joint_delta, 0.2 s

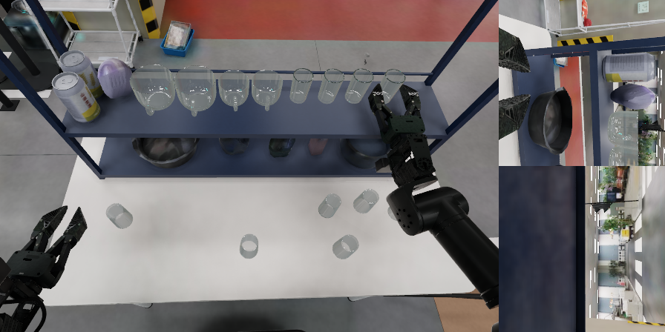R joints -33 -50 41 -79 125 18 17, 702 -388 302, 100 -2 9, 2 100 0, 56. L joints 37 16 34 -133 28 22 -21, 401 390 205, 96 -13 -26, -14 -99 0, 28. Camera 148 16 849, 49 -5 -87, -3 -100 3

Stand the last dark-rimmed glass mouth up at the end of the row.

R581437485402455547531501 L500500500500500500500501
